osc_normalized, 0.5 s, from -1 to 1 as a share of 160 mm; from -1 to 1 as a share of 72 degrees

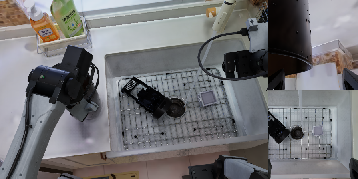R 271 -293 305, 47 0 -88, 0 -100 0, 98. L 270 249 262, 34 52 -79, -82 57 2, 71. Camera -1 7 858, 39 1 -92, -11 -99 -6

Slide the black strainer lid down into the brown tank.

[0.000, 0.000, 0.000, 0.000, 0.000, 0.000, -1.00, 0.164, -0.490, 0.349, 0.165, -0.188, -0.158, -0.46]
